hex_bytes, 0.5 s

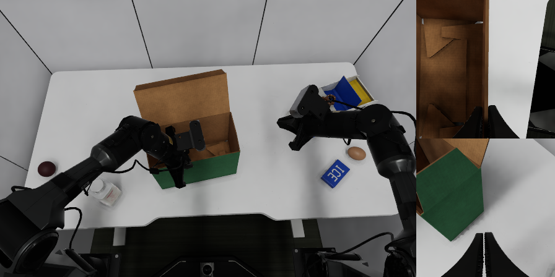R 188 609 327, -58 71 40, 57 0 82, 0. L -52 703 253, 37 93 3, 22 -5 -98, 3. Camera 880, 0 91 42, 100 0 0

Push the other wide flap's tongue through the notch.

800800800800800800FFF94D7FE92C8038047FBB97
